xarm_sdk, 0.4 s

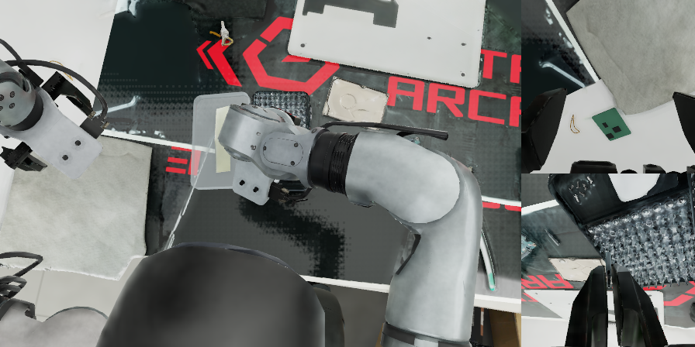R 301 -18 83, 29 -29 -91, 35 92 -18, 3. L 232 276 137, -1 0 -100, -88 48 1, 81. Camera 106 -5 692, 22 4 -98, 17 -99 0
right.set_servo_cartesian([301.1, -18.4, 83.4, -168.6, 21.8, 163.4])
right.set_gripper_position(31)
left.set_servo_cartesian([231.6, 276.3, 137.4, 179.6, -0.5, -118.5])
left.set_gripper_position(844)

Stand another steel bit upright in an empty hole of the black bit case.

right.set_servo_cartesian([302.6, -19.1, 75.8, -168.0, 20.8, 163.0])
right.set_gripper_position(0)
left.set_servo_cartesian([231.6, 276.4, 137.4, 179.6, -0.5, -118.6])
left.set_gripper_position(847)
